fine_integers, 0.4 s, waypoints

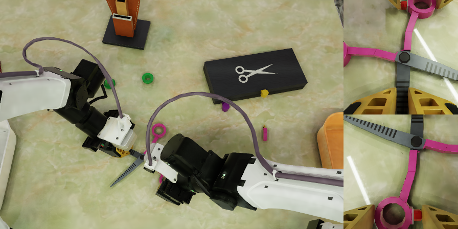R 164 -17 17, 21 44 -87, 90 -43 0, 46. L 234 82 15, -31 -63 -71, -90 44 0, 12. Camera 2 3 707, 42 -4 -91, -2 -100 4
16406,-1693,1660,-23749,-14935,-6217,4614,23445,8158,1469,12847,-20569,5253,1184

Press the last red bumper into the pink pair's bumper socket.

16292,-1812,1531,-23745,-14941,-6217,6088,23438,8153,1476,12854,-20581,5244,3232
